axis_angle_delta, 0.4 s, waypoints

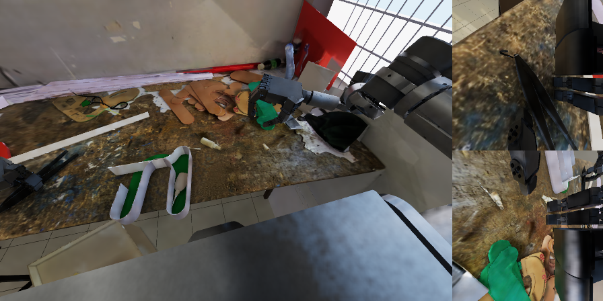R 472 -280 146, -1 25 -97, -96 -26 -6, 50, tips -108 -44 147, -127 -96 150, -105 -116 149, -51 -80 42, -35 -101 41. L 457 657 24, -5 10 -99, 30 95 8, 74, tips -107 43 150, -137 120 148, -115 141 150, -47 84 40, -29 104 41. Base. Head -14 52. Camera 34 -16 568, 59 -15 -79, -25 -97 0

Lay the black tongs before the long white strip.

right position: 0.0 0.0 0.0; rotation: -0.91 0.13 0.39 0.8; gripper: 4.8; thumb: 0.0 0.0 0.0; ring: -0.1 0.0 -0.1; little: 0.0 0.0 0.0
left position: 0.1 0.4 -0.4; rotation: -0.12 0.84 -0.52 0.5; gripper: 2.0; thumb: -0.1 1.2 -0.8; index: 2.4 -2.7 -0.6; middle: 2.9 -3.6 -1.0; ring: 0.0 0.0 0.0; little: 0.0 0.0 0.0
base: 0.0 0.0 0.0
head: 0.2 -0.3
